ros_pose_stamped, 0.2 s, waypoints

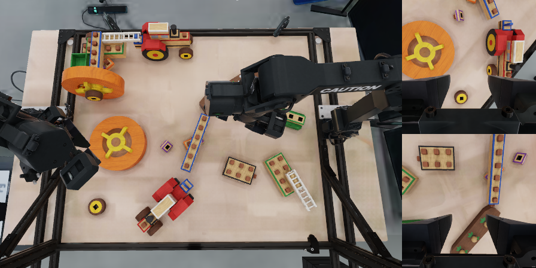R -20 -114 215, 0 11 -99, 34 94 10, 50. L -108 224 279, -12 -29 -95, -72 -63 28, 51. Camera -172 -22 805, 20 0 -98, -1 -100 0
right_pose: {position: {x: -0.0203, y: -0.1140, z: 0.2152}, orientation: {x: -0.171, y: -0.984, z: -0.055, w: 0.010}}
right_gripper: {position: 0.0502}
left_pose: {position: {x: -0.1080, y: 0.2242, z: 0.2789}, orientation: {x: 0.903, y: -0.400, z: 0.003, w: 0.158}}
left_gripper: {position: 0.0512}

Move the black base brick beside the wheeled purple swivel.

right_pose: {position: {x: -0.0182, y: -0.1349, z: 0.2266}, orientation: {x: -0.171, y: -0.983, z: -0.062, w: 0.013}}
right_gripper: {position: 0.0519}
left_pose: {position: {x: -0.1080, y: 0.2242, z: 0.2788}, orientation: {x: 0.903, y: -0.400, z: 0.002, w: 0.158}}
left_gripper: {position: 0.0518}
